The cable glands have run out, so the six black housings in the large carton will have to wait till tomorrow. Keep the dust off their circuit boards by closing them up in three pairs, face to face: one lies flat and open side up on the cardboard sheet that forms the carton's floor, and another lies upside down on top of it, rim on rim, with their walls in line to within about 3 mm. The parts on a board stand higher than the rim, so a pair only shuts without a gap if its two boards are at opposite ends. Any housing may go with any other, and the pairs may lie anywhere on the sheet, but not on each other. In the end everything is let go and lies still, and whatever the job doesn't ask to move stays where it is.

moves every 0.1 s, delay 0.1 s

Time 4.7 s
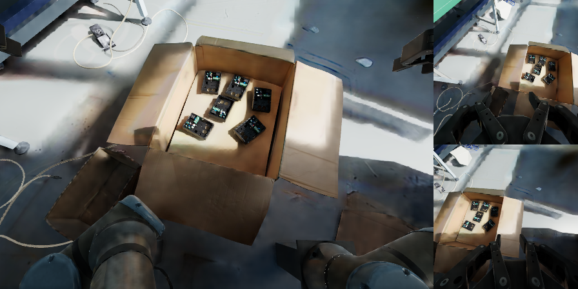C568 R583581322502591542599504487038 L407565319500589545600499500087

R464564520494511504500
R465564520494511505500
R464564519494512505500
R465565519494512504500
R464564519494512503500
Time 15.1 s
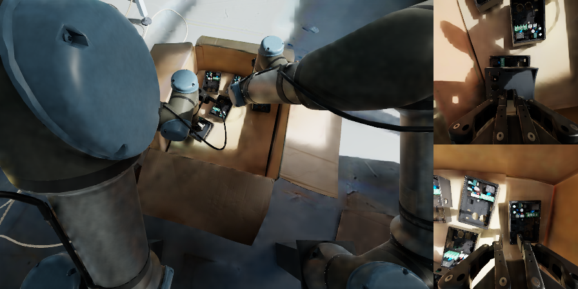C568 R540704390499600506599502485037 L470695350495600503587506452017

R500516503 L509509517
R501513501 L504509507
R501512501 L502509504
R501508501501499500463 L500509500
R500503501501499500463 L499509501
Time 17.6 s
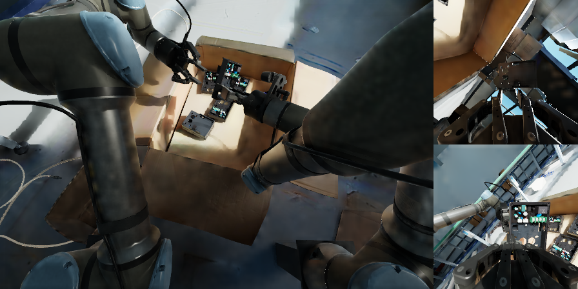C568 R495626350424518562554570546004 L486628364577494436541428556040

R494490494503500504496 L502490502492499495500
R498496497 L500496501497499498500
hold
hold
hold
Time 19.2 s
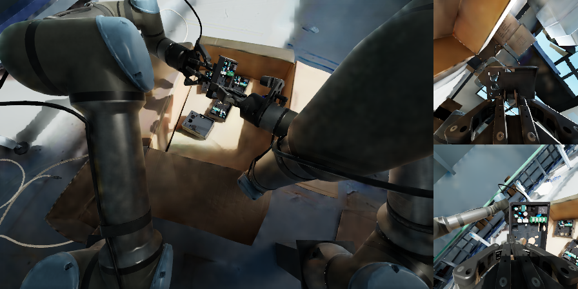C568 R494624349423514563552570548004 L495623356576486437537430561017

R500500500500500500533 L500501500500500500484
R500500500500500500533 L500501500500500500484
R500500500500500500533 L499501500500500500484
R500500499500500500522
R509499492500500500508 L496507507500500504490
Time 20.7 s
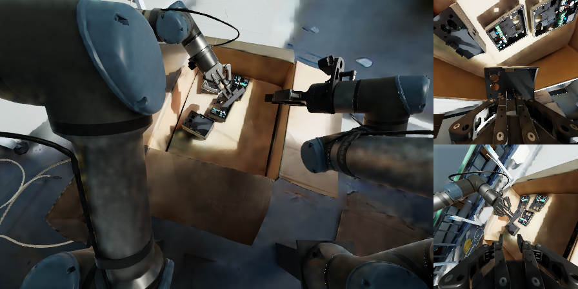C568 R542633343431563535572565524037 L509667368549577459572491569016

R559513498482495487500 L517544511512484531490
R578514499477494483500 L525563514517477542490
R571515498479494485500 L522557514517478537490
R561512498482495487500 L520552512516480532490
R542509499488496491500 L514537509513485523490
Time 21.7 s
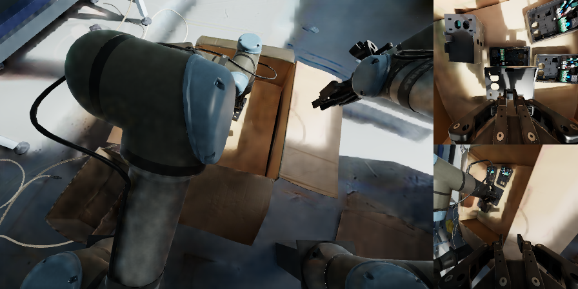C568 R577641341450587500586550510037 L520694376497600496540505591016

hold
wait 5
L490502504499501499490
L481503508
L471505512
L469506513499500499490
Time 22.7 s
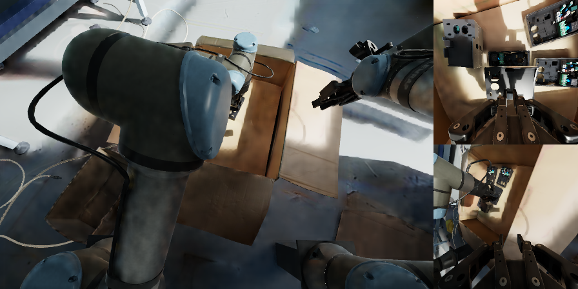C568 R577641341450586500586550510037 L515695378497600495541505591016

L474506510
L482507507
L492508502
L495509501
L498508499
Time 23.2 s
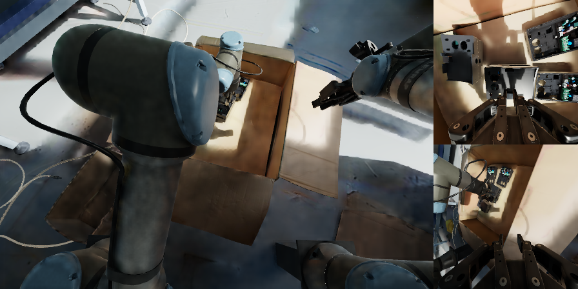C568 R577641341450586500586550510037 L508698381498600495541505591016

L499508499
R492506507500501498500 L499505499500500499534
R483512515500502497500 L499502499500500499534
R467524529500504493500 L499500500500500499534
R457531537500505492500 L500498500500500500525
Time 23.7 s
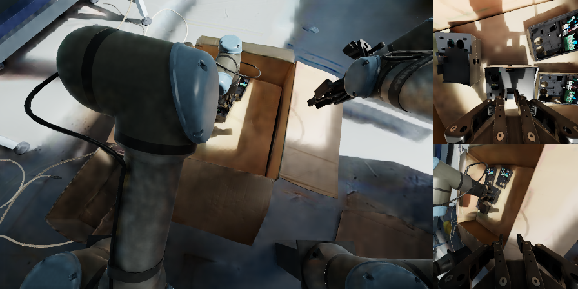C568 R572644346453588502588547509037 L507700381499600495541505591037

R448536544500505490500 L499487501500500500513
R448537544499505490500 L498476501
R447537545499505489500 L480464499500500496500
R447537545499506490500 L462462497500500492500
R446537546500505490500 L444458494501500488500
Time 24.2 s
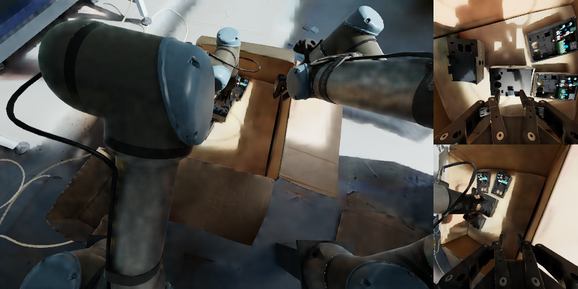C568 R549661366468595504595532501037 L501691381503600494541504591050

R447538545500505490500 L442456494501500488500
R447538545500505489500 L438454493501500488500
R447537545499506490500 L439454494501500488500
R447537545499506490500 L438455493501500487500
R447538544499506490500 L439455493501499487500
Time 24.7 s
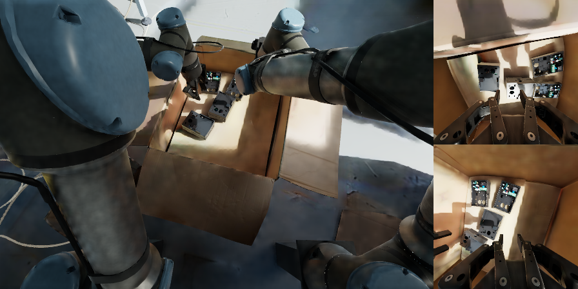C568 R525677387483598505598517493037 L475671378522597496541495591050

R447538544500505489500 L438455492501499487500
R447538544500505490500 L439455492501499487500
R453533539500505491500 L439455492501500487500
R459530534499505492500 L440456493501500488500
R472521523499503494500 L446461494501500490500
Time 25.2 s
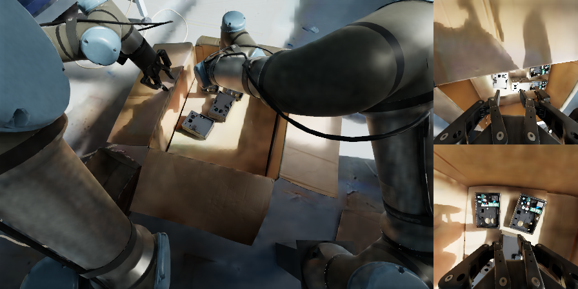C568 R503693405499600506599502486037 L447652374541591497538486591050

R480516517500502496500 L453465495501500491500
R491507506 L468475496501500493500
R495503503 L477481498501500495500
L490491499
L495495500
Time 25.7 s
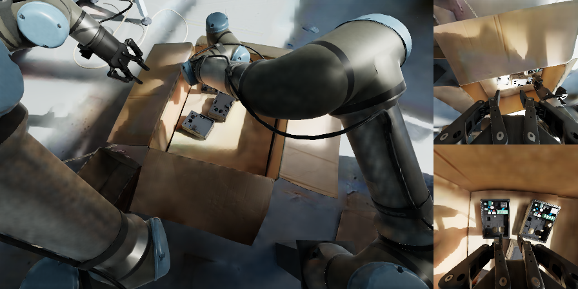C568 R498697410502600506599499484037 L433641373550587498536481591050

hold
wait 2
R501509504
R502517508
R502523511
R502522511499500500500
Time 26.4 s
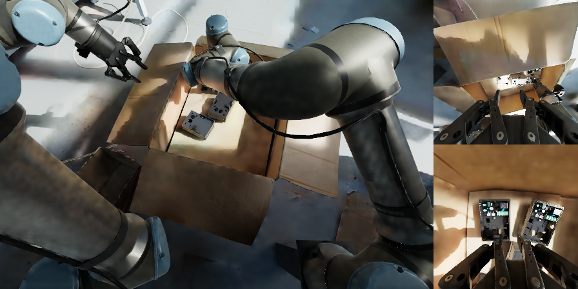C568 R498701412502600506599499484037 L433641373550587498536481591050

R502519508
R502517505
R501514502
R500512502
R500507501500500500463
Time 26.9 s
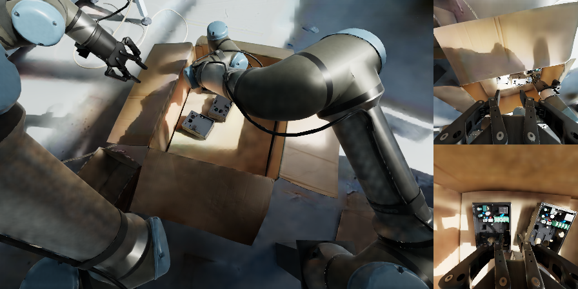C568 R498708414502600505599498484037 L433641373550587498536481591050

R501503501500500500463
R501500501500500500463
R501500500500500500479
R501488500500500500495
R501476500
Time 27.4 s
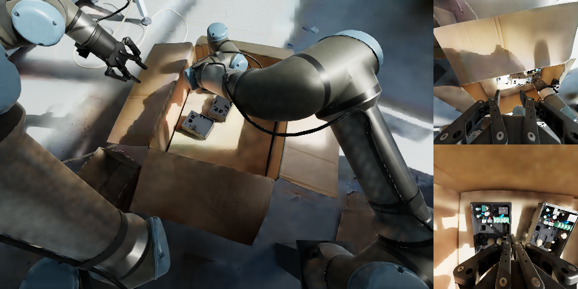C568 R498709414503600504599498483004 L433641373550587498536481591050

R500455500 L508499498501508495490
R500443501 L517497497502517490490
R502433489508490507497 L532495495505531481490
R505432478515481513497 L540494493506539476500
R508435463524470520497 L546493492509543471500
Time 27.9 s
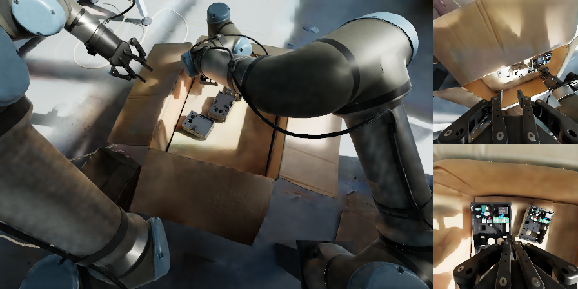C568 R499685410495599512600506494004 L442639371563576484558467575040

R508439460528467521497 L546492492510541468500
R509443454534465520497 L547493492513537464500
R509442454537466519497 L546493492514534461500
R510442454541469516497 L546493492516529458500
R511443454542472514497 L545492492517525456500
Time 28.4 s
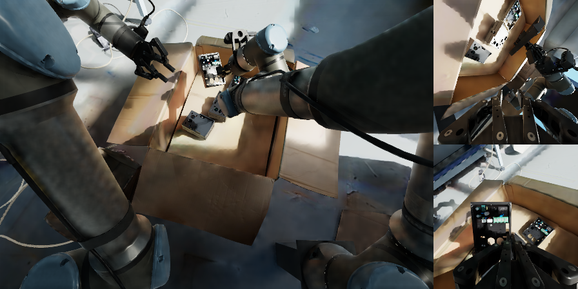C568 R503659390451575545582522552004 L462635367579541454556422527040

R510443454545477511497 L545493492518519454500
R511443453547479510497 L545493492518516452500
R510449457544484508497 L542494493516511455500
R509457462539488507497 L538494494515508458500
R506470474528493505497 L527496495510504469500
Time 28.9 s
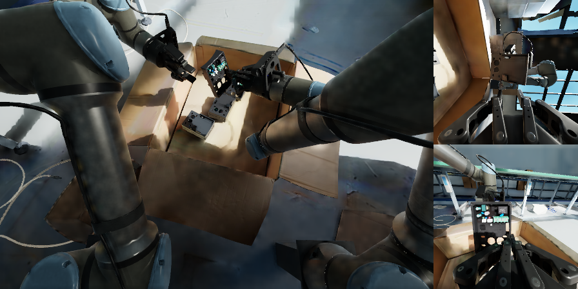C568 R507635371427527562561486578004 L482631364580497440493400495040

R505479481520495503497 L520498497507503478500
R503490491509497501497 L509500498503502490500
R501496496504499500497 L504501499502501496500
hold
hold
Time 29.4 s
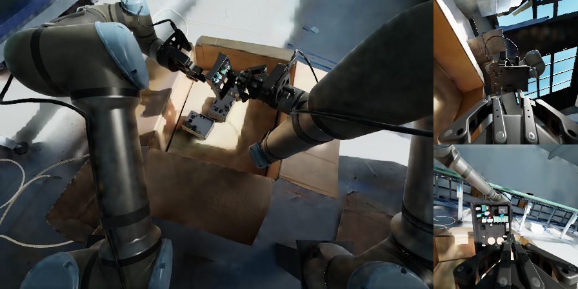C568 R509630366423514563558475577004 L486630363577486437473404488040

hold
hold
L508498493
L517496486
L521495482
L519496485
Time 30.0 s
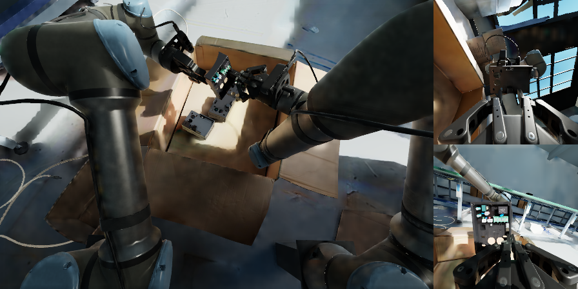C568 R509630366423514563558474577004 L491629359577486437473404488040

L515497488
L513498490
L507499494500500500460
L503499497500500500460
L501500500500500500460
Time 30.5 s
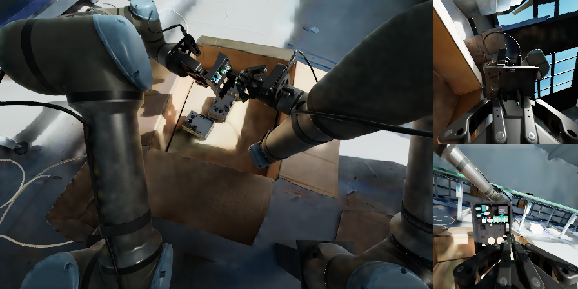C568 R509630366423514563558474577004 L495628355577486438473404489025

L500500500500501500475
R500500499500500500533 L500500500500501500483
R500500499500500500533 L500500500500500500484
R500500499500500500533 L500501500500500500484
R501500500500500500522
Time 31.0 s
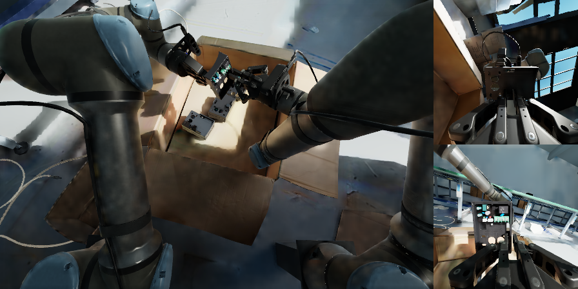C568 R509630366423514563558474577028 L495628355577486437473404488017

R510498493500500500509 L495506510505500501490
R519497486 L491512519509500503490
R536499480493498495500 L496531537526501508490
R546503480487497490500 L505545548539502513490
R563508479479495484500 L512556558550505517490
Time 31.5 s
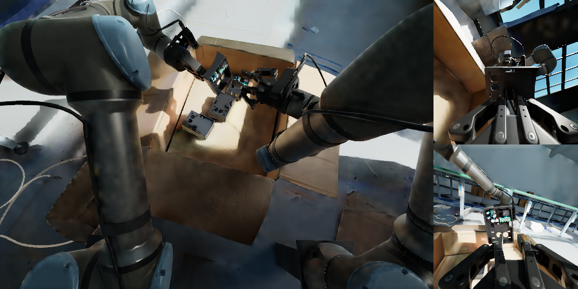C568 R519630360423523560555477580037 L494638366576511436481409462017

R567511479476494481500 L513555559551507518490
R549506485483496487500 L508536537532506512490
R545506486484496487500 L508535537531509512490
R531506490488497492500 L504520521517506508490
R546506487483495487500 L508537539531511513490
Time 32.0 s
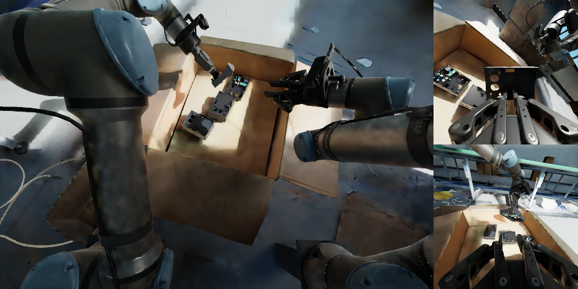C568 R542635352429556542545491589037 L498657387561561450490443418017

R531504490488497491500 L504521521518506508490
R548505486484496487500 L508535539530513515490
R532504490489497492500 L505520521516508510490
R550506486482495487500 L509535539528515516490
R549508485481495487540 L508543543529518520490
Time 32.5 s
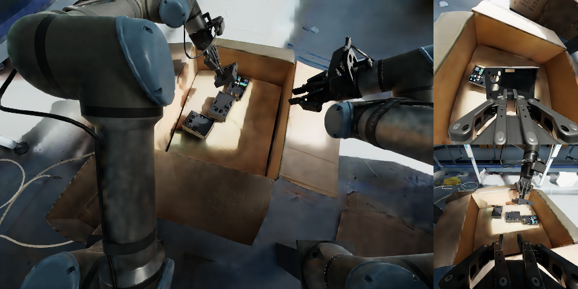C568 R558638347436573524539504592037 L500668399543584467485471406017

R561507482478494484540 L512557560540526528490
R543505487485496489540 L509555550531523526490
R530503491490497492538 L508550541525519522490
R513501497495499496525 L504540523513510513490
R506500499498500498512 L503531511507505507490
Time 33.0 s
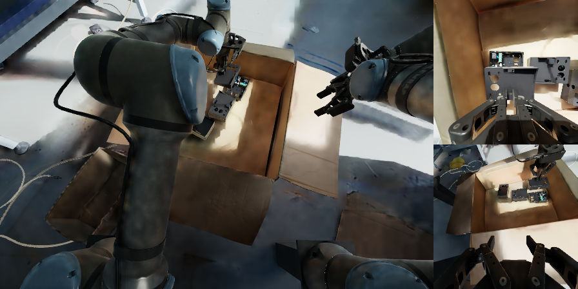C568 R577641341450586501535520591086 L504690421503600505458506410017

L501516502
L501508500
hold
L500502499
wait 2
L510503495
L520504491
